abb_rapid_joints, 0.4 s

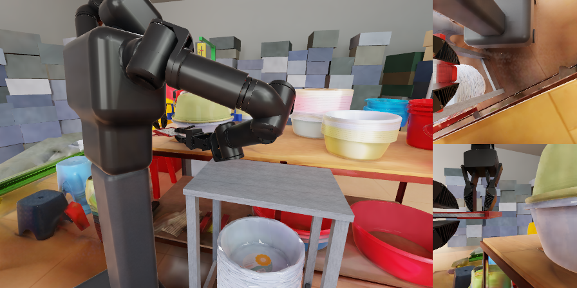R joints -61 -52 101 -119 -136 13 22, 271 87 135, 1 100 -1, 0 -1 -100, 15. L joints 7 147 -1 -145 -105 -16 26, 273 235 146, 0 -21 -98, 100 0 0, 24. Camera -275 -706 360, 68 68 -28, 71 -71 0
T_ROB_R: MoveAbsJ [-61.3,-51.8,100.9,-118.6,-136.2,13.3,22.1], vmax, fine, tool0;
T_ROB_R: g_MoveTo 15.0;
T_ROB_L: MoveAbsJ [7.1,146.7,-0.5,-145.1,-105.3,-15.9,25.8], vmax, fine, tool0;
T_ROB_L: g_MoveTo 23.7;

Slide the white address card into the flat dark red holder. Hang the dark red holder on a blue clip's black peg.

T_ROB_R: MoveAbsJ [-61.4,-53.8,101.0,-118.8,-135.6,14.9,23.4], vmax, fine, tool0;
T_ROB_R: g_MoveTo 19.5;
T_ROB_L: MoveAbsJ [7.1,146.7,-0.5,-145.2,-105.3,-16.0,25.8], vmax, fine, tool0;
T_ROB_L: g_MoveTo 0.0;
